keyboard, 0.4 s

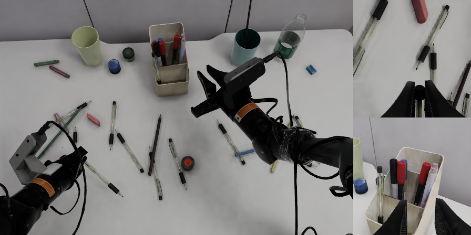R 68 654 385, -54 21 82, 83 -4 55, 21. L -223 740 207, 25 71 66, 64 -63 44, 8. Camera 838, 0 92 39, 100 0 0

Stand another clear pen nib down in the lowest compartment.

R> d45 f13 s11 k4 e4 l3 L> d23 r44 w21 i8 e4 l1 x8
